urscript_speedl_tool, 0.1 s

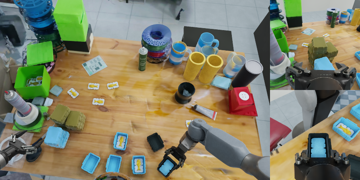R 203 1183 190, -37 84 -40, -73 0 68, 68. L -469 1010 299, 38 59 71, 89 -2 -46, 103. Camera 1233, 2 88 48, 100 -2 0

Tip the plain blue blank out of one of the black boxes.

speedl(in_tool([0.014, 0.006, -0.012, 0.16, -0.18, -0.27]), a=5) # right
rq_move(187) # right
speedl(in_tool([0.000, 0.000, 0.000, 0.00, 0.00, 0.00]), a=5) # left
rq_move(0) # left
